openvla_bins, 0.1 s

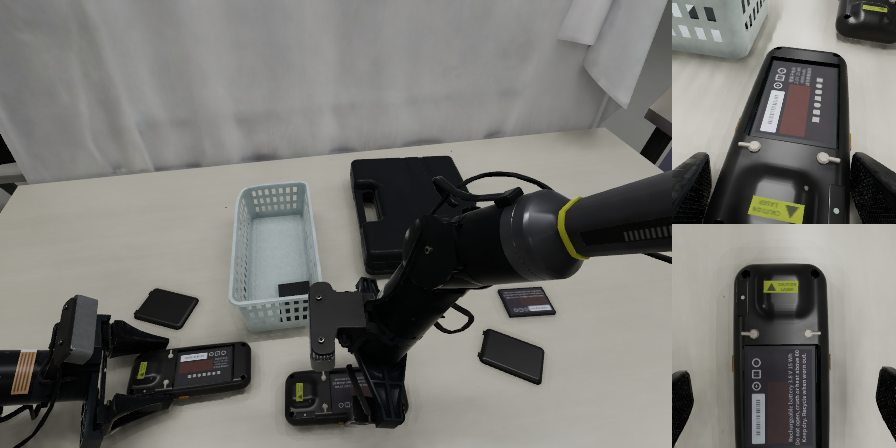R 17 176 467, -35 69 64, -8 -70 71, 99. L -230 192 512, 80 18 57, 34 66 -68, 77. Camera 516, 0 -73 -69

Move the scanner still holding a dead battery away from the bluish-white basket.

127 127 129 129 128 130 254 128 127 127 129 128 128 148
